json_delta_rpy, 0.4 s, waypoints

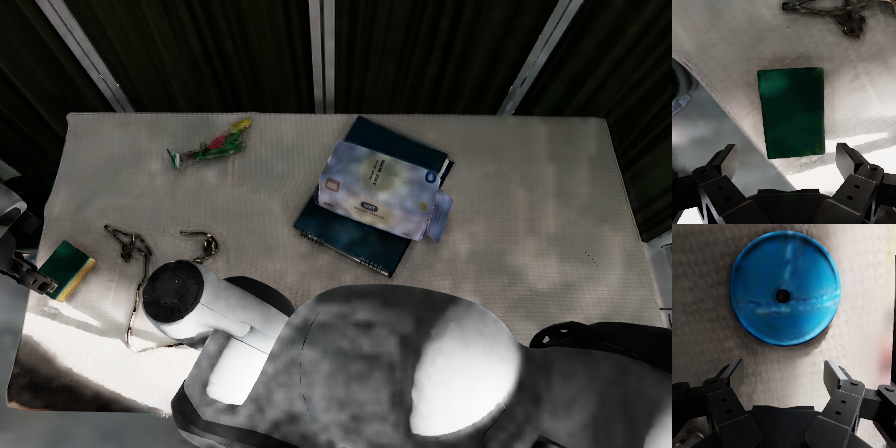R 312 181 43, 0 0 -100, -100 5 0, 70. L 394 537 71, -1 0 -100, -51 -86 0, 85. Camera 202 7 857, 38 1 -93, 7 -100 1

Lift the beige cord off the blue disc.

{"right": {"position": {"x": 1.2, "y": 4.5, "z": -9.4}, "rotation": {"roll": -0.1, "pitch": -0.1, "yaw": -0.2}}, "left": {"position": {"x": 0.9, "y": 0.8, "z": -1.4}, "rotation": {"roll": -0.1, "pitch": -0.2, "yaw": 0.0}}}
